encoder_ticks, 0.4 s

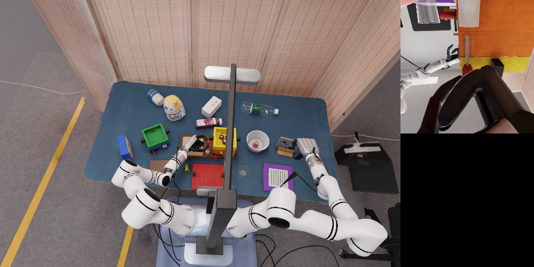R joints -17 -65 71 -113 -18 10 -86, 351 -410 207, 12 41 -90, 99 -3 12, 29, tips -17 92 122, -33 116 147, -32 73 91, -46 74 76, -62 80 65. L joints -42 -104 -10 -72 73 56 -39, 412 7 131, 1 -99 13, 100 1 0, 13, tips 15 93 112, 41 109 144, 35 74 84, 48 75 70, 64 78 60. Camera -183 38 1301, 49 1 -87, 4 -100 1
1856,1309,2852,763,1842,2167,1068,29,-17,92,122,-33,116,147,-32,73,91,-46,74,76,-62,80,65,1570,859,1933,1224,2877,2688,1603,13,15,93,112,41,109,144,35,74,84,48,75,70,64,78,60

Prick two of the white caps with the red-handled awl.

1856,1309,2852,763,1842,2167,1068,34,-17,92,122,-33,116,147,-32,73,91,-46,74,76,-62,80,65,1572,844,1939,1251,2889,2691,1585,0,15,92,112,41,109,144,35,74,84,48,75,70,64,78,60
